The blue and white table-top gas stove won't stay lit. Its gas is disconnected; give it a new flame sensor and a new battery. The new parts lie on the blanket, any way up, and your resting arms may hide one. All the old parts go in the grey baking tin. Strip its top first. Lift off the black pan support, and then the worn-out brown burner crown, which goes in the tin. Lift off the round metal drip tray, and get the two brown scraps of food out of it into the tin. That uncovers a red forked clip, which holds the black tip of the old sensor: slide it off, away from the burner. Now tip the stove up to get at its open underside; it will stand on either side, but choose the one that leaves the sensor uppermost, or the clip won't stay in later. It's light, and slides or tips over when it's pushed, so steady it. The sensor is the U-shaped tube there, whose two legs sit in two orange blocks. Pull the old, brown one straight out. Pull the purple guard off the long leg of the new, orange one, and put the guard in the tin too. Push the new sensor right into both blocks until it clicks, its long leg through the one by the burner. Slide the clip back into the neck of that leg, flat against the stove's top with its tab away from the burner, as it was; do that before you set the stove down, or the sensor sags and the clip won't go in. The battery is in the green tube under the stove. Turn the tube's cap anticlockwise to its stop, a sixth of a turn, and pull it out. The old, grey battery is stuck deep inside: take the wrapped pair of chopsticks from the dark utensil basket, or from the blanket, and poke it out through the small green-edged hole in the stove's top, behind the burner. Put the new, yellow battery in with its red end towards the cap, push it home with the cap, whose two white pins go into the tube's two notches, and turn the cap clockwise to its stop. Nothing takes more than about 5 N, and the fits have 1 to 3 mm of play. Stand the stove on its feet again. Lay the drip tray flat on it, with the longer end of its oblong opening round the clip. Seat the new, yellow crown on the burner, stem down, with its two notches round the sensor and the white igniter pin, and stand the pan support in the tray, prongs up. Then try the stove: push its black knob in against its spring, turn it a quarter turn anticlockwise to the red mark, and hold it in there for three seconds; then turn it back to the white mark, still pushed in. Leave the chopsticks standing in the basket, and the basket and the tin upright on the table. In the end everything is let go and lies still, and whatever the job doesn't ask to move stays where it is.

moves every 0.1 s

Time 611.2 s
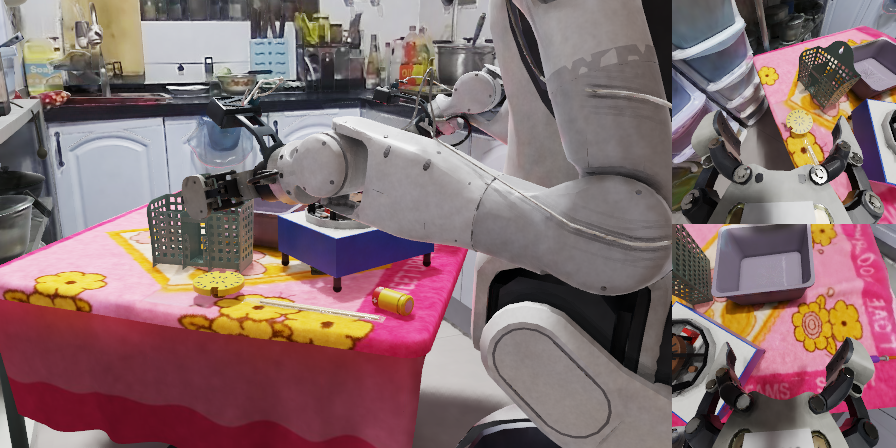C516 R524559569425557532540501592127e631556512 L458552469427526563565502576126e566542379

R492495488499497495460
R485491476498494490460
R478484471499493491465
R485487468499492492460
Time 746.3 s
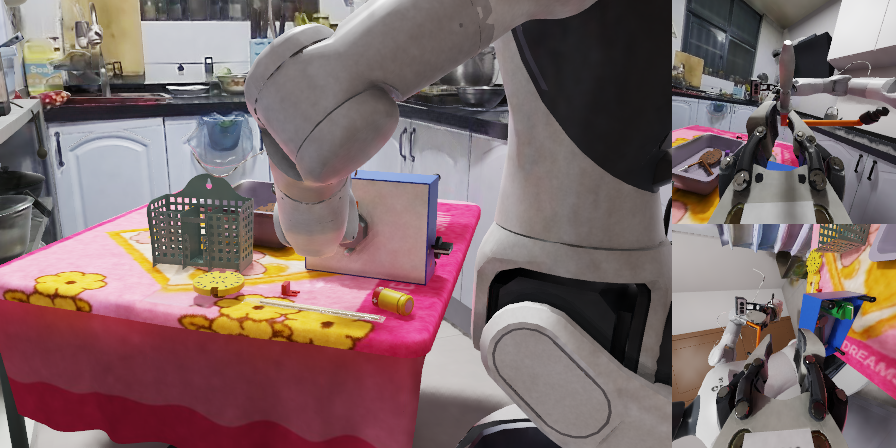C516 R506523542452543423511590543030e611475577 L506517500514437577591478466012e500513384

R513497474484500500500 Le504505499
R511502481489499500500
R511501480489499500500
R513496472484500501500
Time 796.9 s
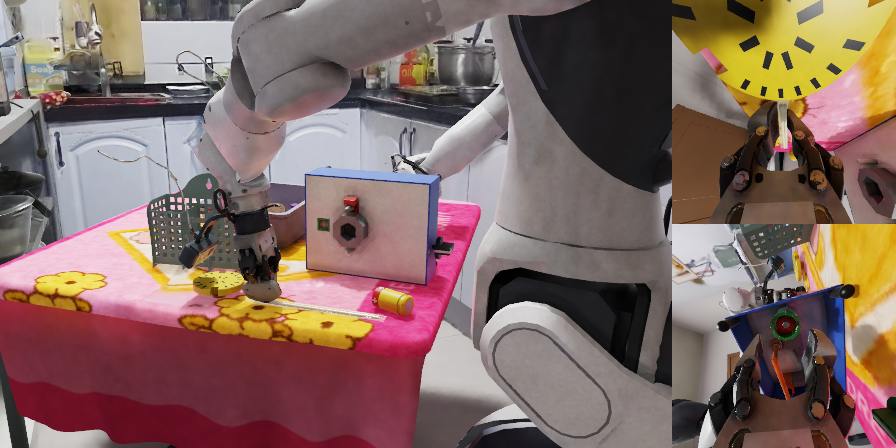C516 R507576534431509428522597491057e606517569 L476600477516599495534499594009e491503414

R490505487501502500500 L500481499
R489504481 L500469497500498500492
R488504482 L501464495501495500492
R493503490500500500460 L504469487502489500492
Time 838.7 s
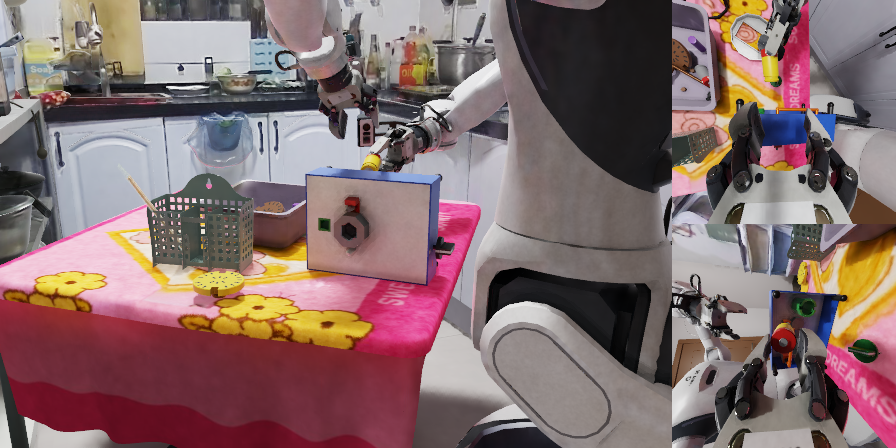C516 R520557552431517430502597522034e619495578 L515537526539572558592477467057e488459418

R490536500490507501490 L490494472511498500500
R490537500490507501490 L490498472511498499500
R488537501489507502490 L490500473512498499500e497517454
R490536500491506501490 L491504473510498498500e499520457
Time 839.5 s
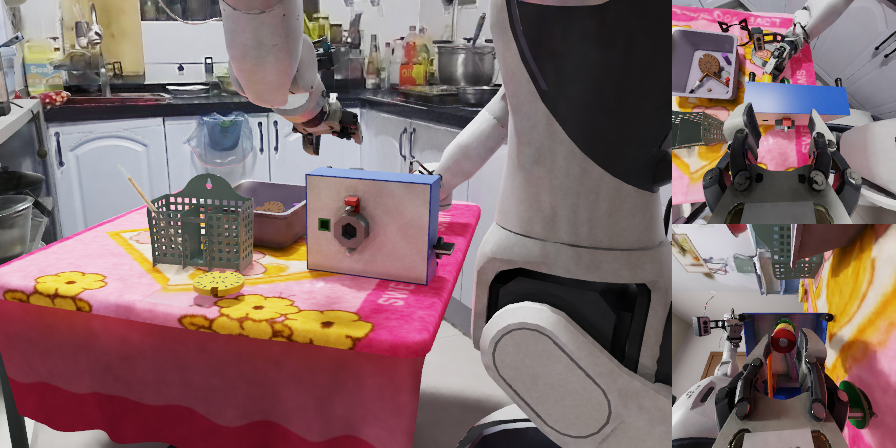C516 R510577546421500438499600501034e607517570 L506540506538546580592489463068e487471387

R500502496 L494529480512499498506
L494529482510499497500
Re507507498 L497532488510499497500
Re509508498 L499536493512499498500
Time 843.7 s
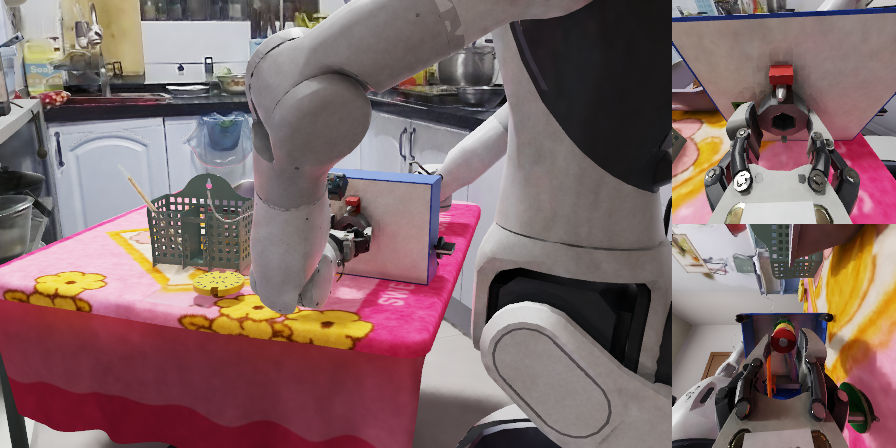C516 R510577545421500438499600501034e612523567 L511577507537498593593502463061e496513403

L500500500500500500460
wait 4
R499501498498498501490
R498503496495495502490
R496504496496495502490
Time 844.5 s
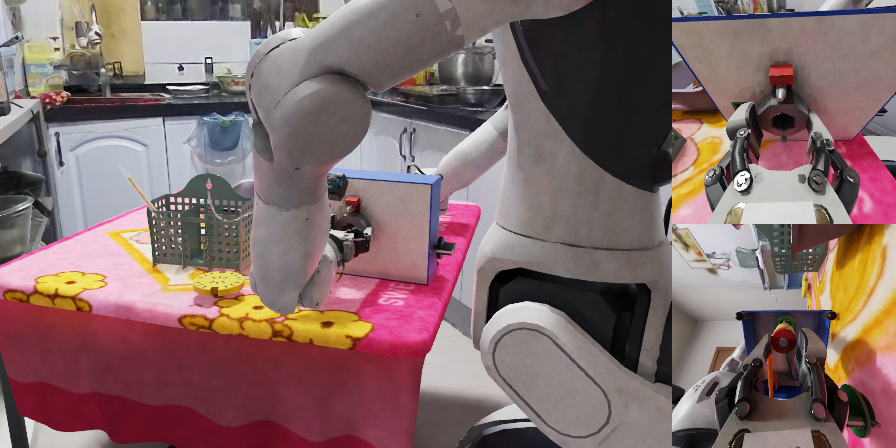C516 R510577544425496434498600497034e609525565 L511577507537498593593502463061e496513403

R496503499
R498501501
hold
hold
R497500498498497501490
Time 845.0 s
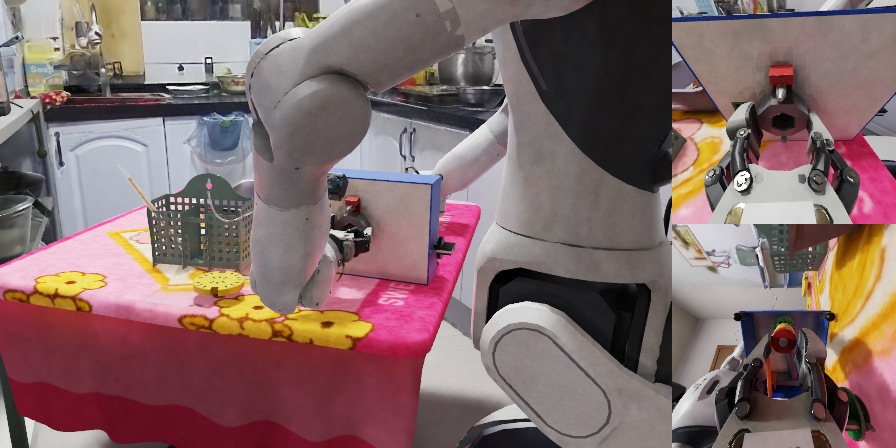C516 R509578544426495433497600496034e607527563 L512577507537498593593502463061e496513403

R495500496496494501490
R494501496498497501490
R495501497
R497500495
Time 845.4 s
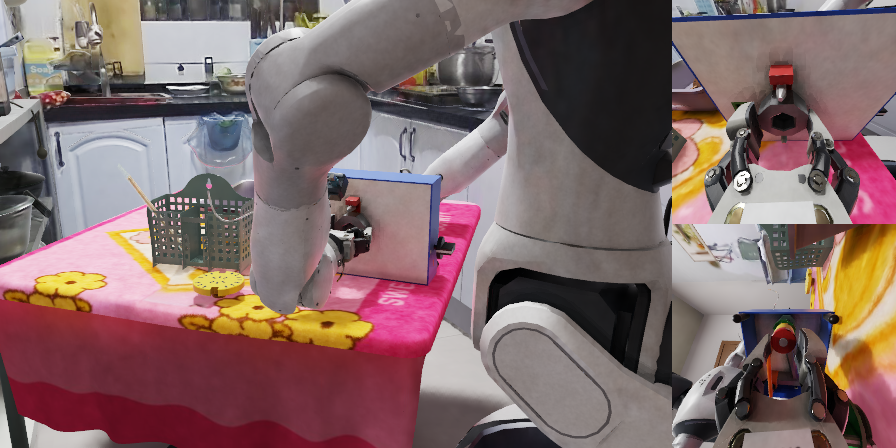C516 R507578542429492430496600493034e602529560 L511577507537498593593502463061e496513403

R498500492
R499500493
R498500491
R499500492
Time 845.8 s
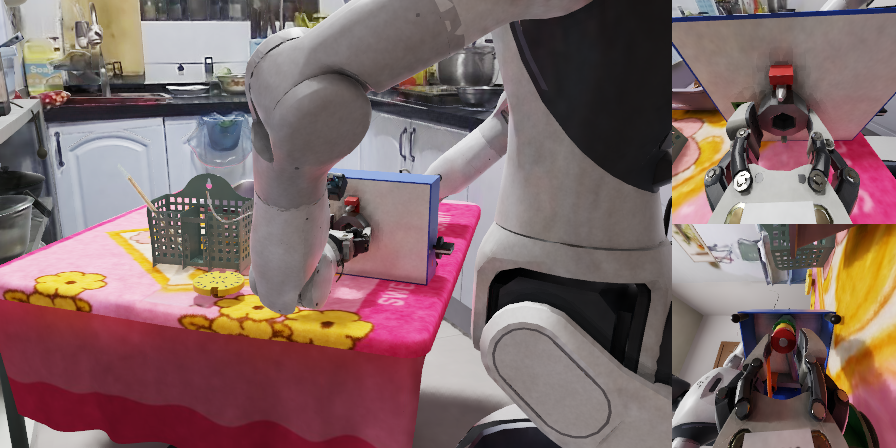C516 R507578541428492431496600493034e603529561 L511577507537498593593502463061e496513403

R500500493
R500500495 L502500500
hold
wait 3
R498500494
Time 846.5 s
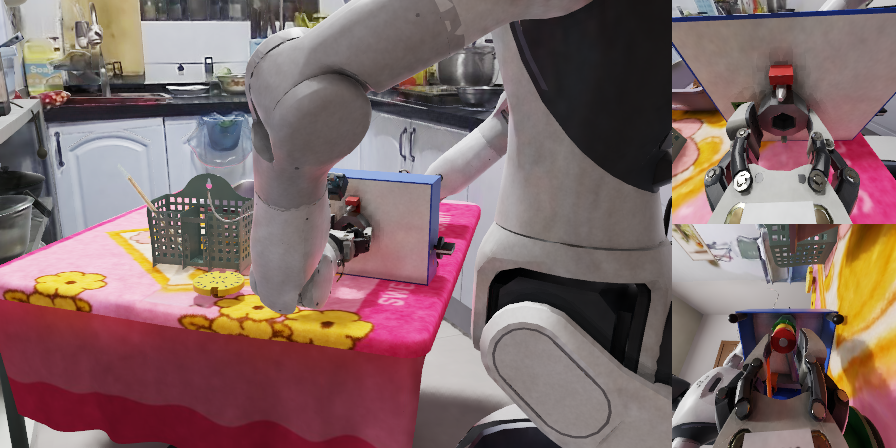C516 R506578540429492430496600493034e603529561 L511577507537498593593502463061e496513403

R496500489
R498500491
R498500488
R498500486 L502500501
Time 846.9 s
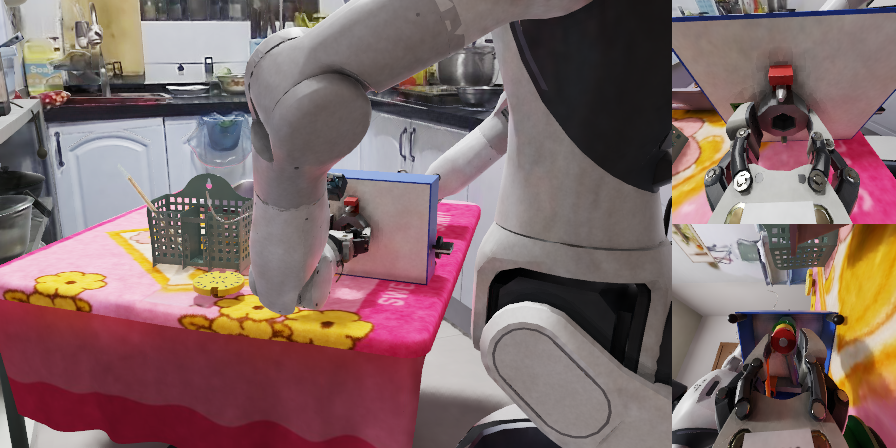C516 R505578538427493432496600494034e603528561 L511577507537498593593502463061e496513402

R499501485 L502500501
R500501486 L502500502
R500501484 L503500502
R500501482e502506495 L504500502
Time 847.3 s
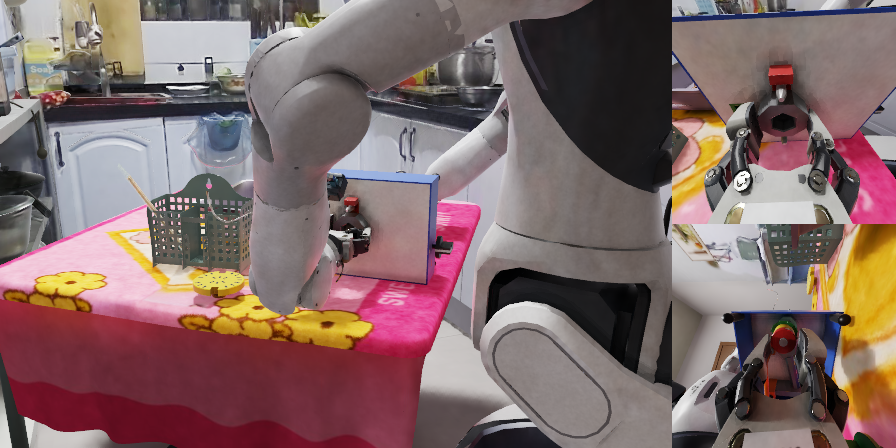C516 R504577535428493431496600494034e603528561 L511577507537498593593502463061e496513402

R500502489e504507496 L502500501
R500502489 L502500501
R500502489499499500515 L502500501
R501502490499498500515 L503500502
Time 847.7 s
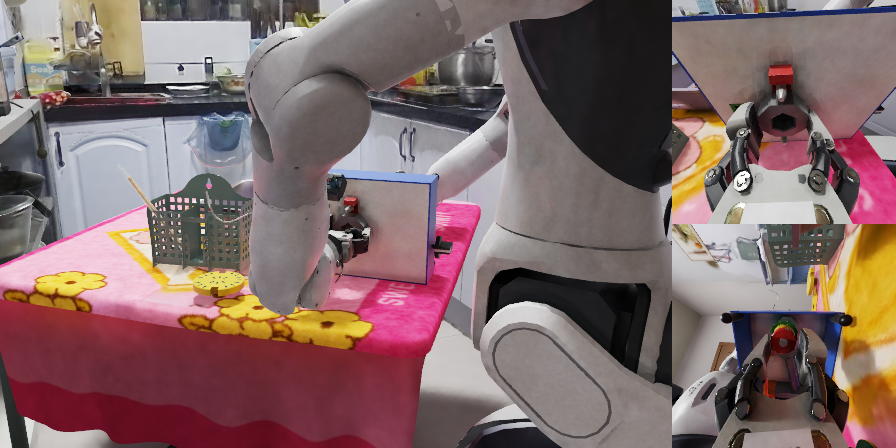C516 R504577533428492431495600493040e604530560 L511577507537498593593502463061e496513402

R501502491499498500512 L503500502
hold
hold
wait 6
R502500505
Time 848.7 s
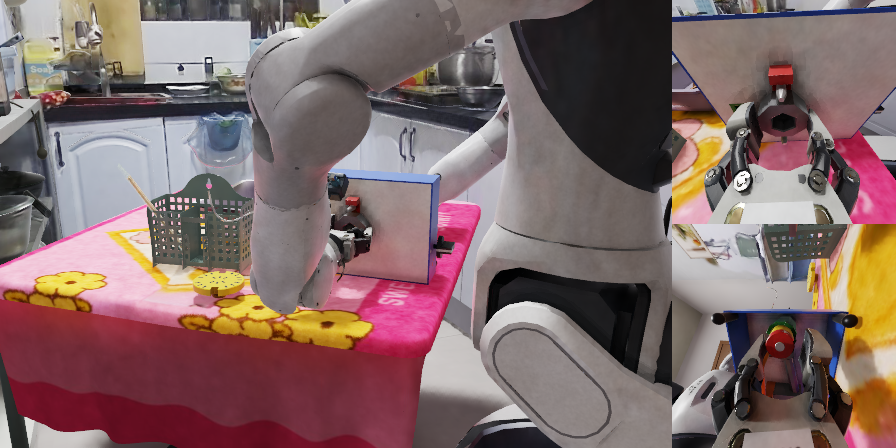C516 R504578532429492430495600493047e604530560 L512577507537498593593502463061e496513403

R503500508
R502501509
R501501506
R500501503500500499460
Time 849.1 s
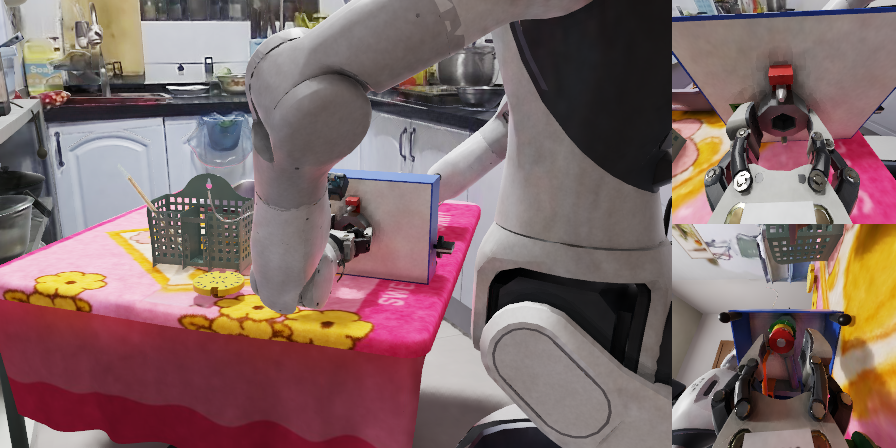C516 R505578535429491430495600493041e603530560 L512577507537498593593502463061e496513403

R500500501500500499460
R500502500500500499466
R501503500500500499466
R501503500500500499466
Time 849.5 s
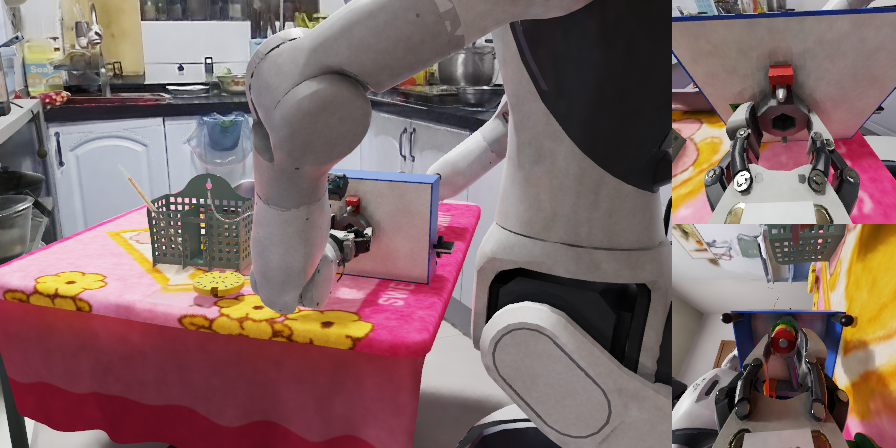C516 R505577535429491430495600492034e603530560 L512577507537498593593502463061e496513403

R500502497
R499502495
R499502492501500499490
R499502490
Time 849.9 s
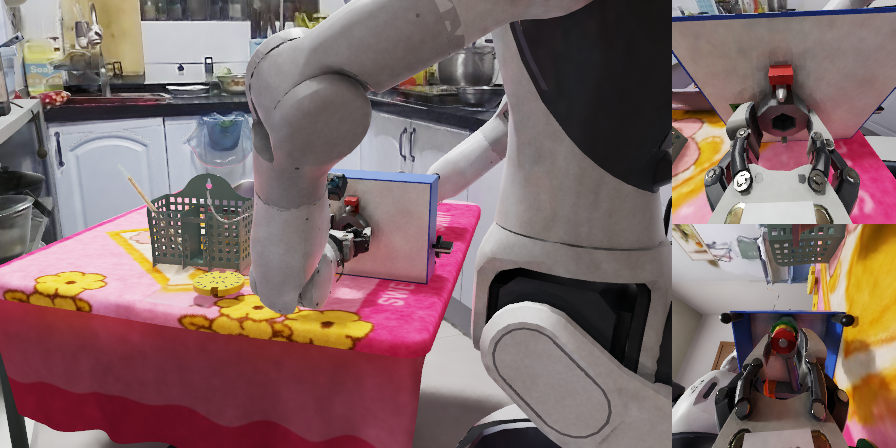C516 R504577534428492431495600493034e604530560 L511577507537498593593502463061e496513403

R501502492500499498514
R501502494500499499514e504503499
R502502495500499499512e503504498
hold
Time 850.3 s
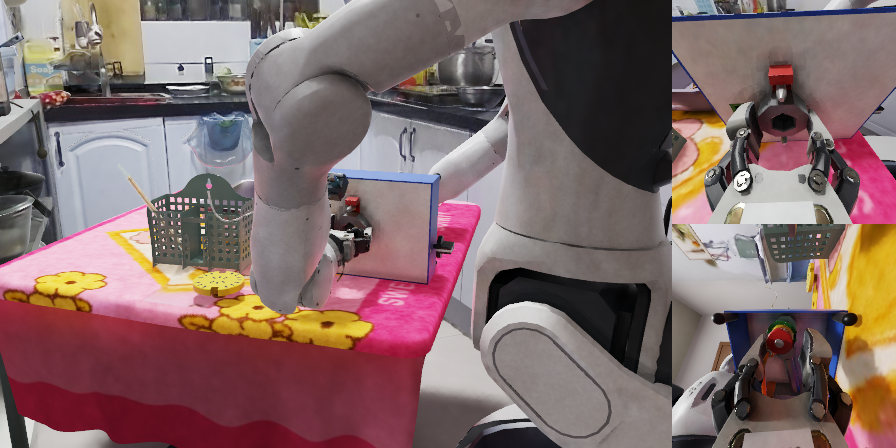C516 R504578532428493431497600493046e605530560 L512577507537498593593502463061e496513403

hold
hold
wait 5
R503500514
R507501529501500500500
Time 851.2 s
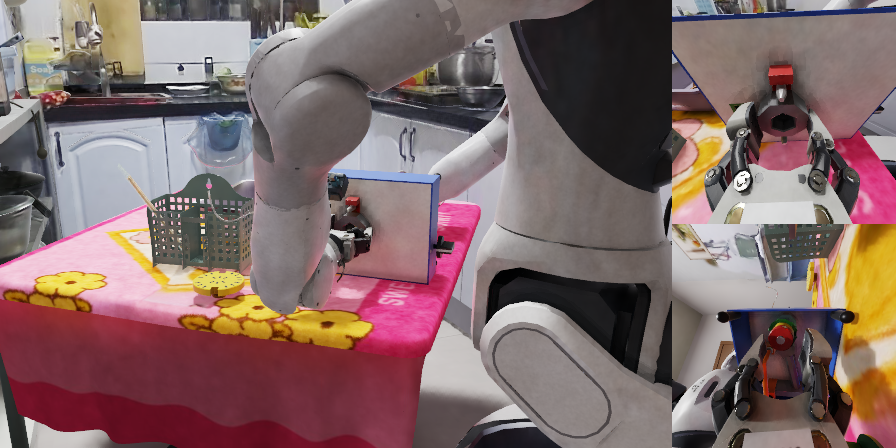C516 R506578536429493430497600493047e605530560 L512577507537498593593502463061e496513403

R505501528
R503495518507500499500
R503490511512499499500
R505484508516498499505
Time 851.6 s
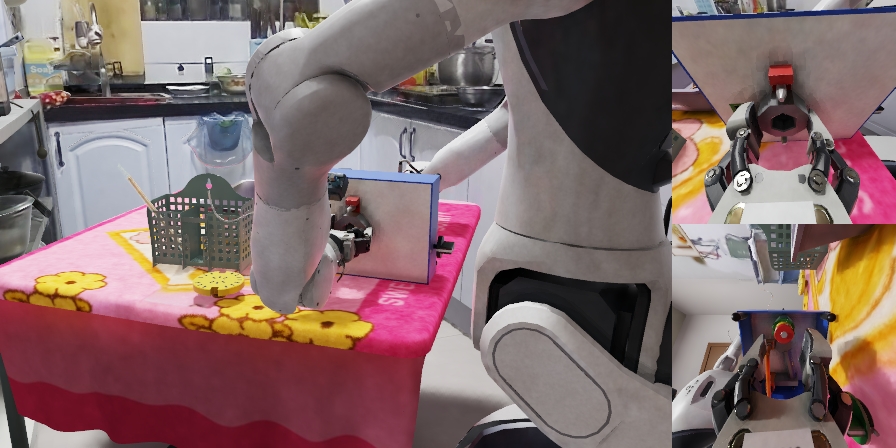C516 R507576543429504430499600506047e609525565 L512577507537498593593502463061e496513403

R506484500518497498505
R508485499518497498505
R511488499517498498500
R514493500518498498500
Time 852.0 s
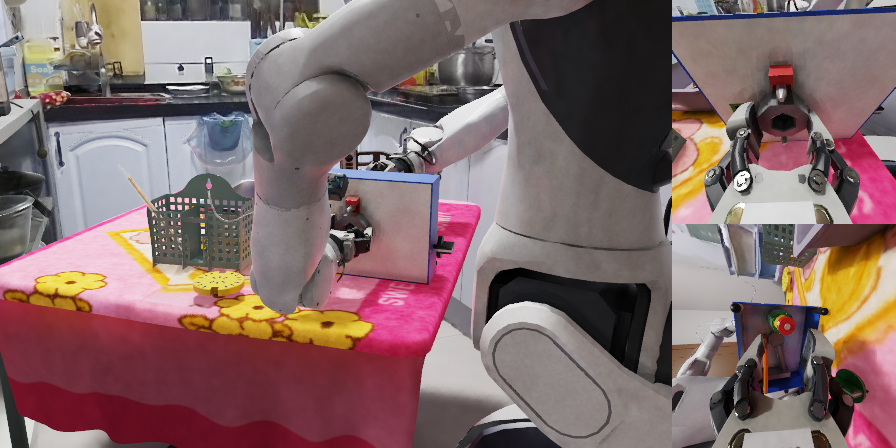C516 R511573544431526433503594533052e618513573 L512577507537498593593502463061e496513403

R517496500518497498500
R517497500517498498500
R517498501518498498500
R517499500518497498500
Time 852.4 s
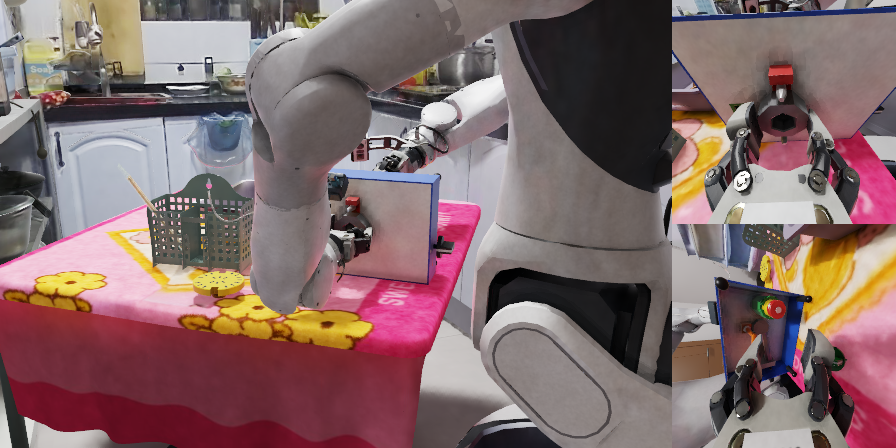C516 R518573545434547441505581558052e628506576 L512577507537498593593502463061e496513403

R516499500517498498500
R515502500517498498500
R514504500518498498500
R512507500518498497500
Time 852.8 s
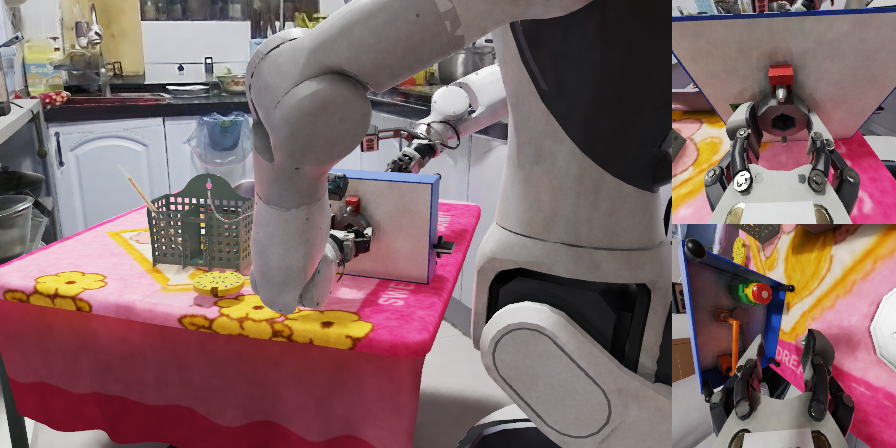C516 R524575547438564455507562578052e634501576 L512577507537498593593502463061e496513403

R512508499517498497500
R510510499517498498505
R510512498518497498505
R509513498518497497500
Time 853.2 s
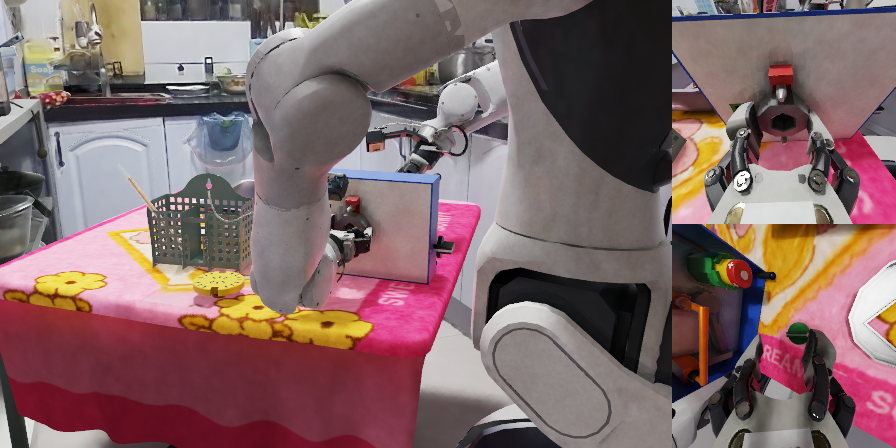C516 R528580548441576473506537593056e636500576 L512577507537498593593502463061e496513403

R508514498517498497500
R507514497515498497500
R507512495513498498500
R506511496510498498500
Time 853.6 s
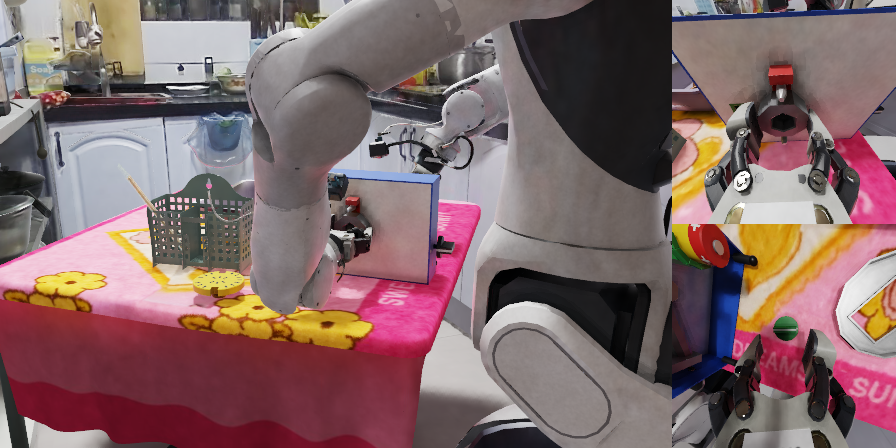C516 R531585548444582490506515599057e635500576 L512577507537498593593502463061e496513403

R504507495505498498500
R503506497504499499500
R503506498506499499500
R504508497506499498500
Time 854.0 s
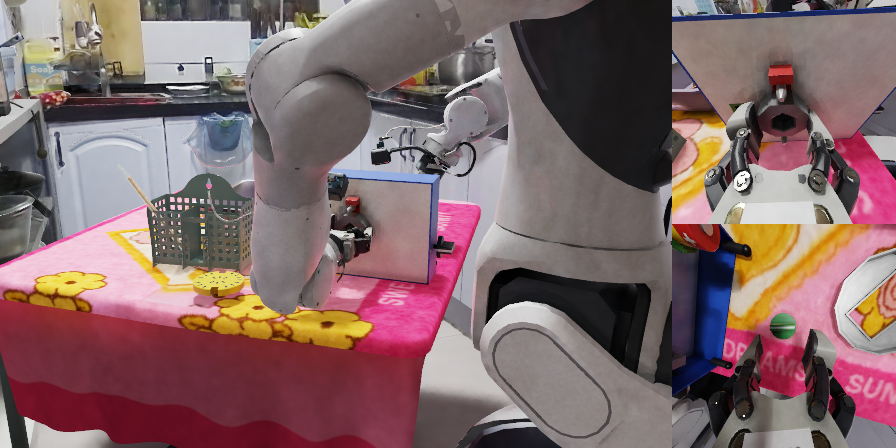C516 R532587548445584497505507600057e633501576 L512577507537498593593502463061e496513403

R504508497506499498500
R504508498507499498500
R503506497504499499500
R502503496
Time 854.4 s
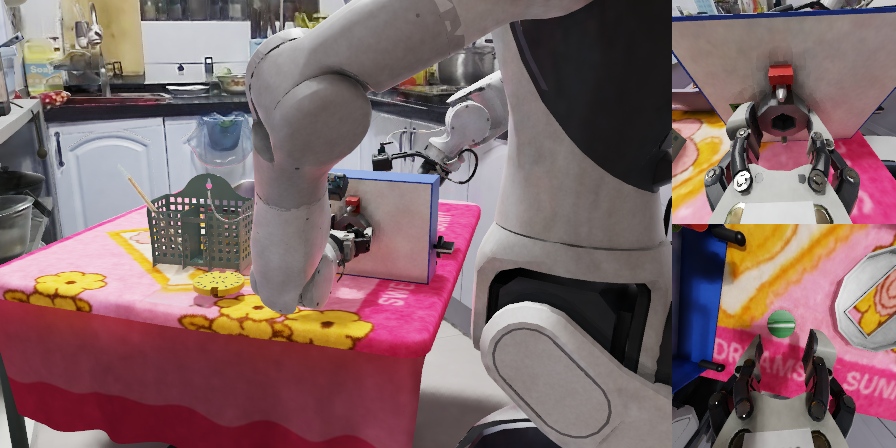C516 R533589548447584503504499600057e631502576 L512577507537498593593502463061e496513403

R501501498e497496501
R501501498e497496501
hold
hold
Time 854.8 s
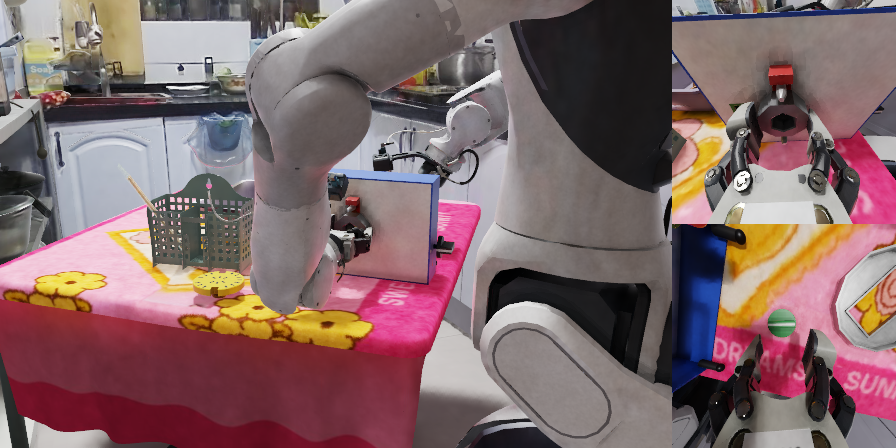C516 R533590548447584503504499600057e630501576 L512577507537498593593502463061e496513403

hold
R497506498500499499500
R494510497500498499500
R494512498
R498508499
